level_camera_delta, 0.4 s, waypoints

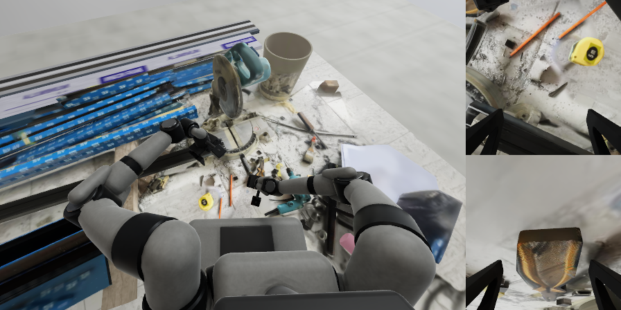R 172 920 338, 11 93 36, -96 1 27, 77. L -75 685 364, 21 96 -21, -66 -2 -75, 75. Camera 946, 3 88 48, 100 -3 0

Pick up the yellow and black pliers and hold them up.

R496509496499499501459 L500500500500500500501
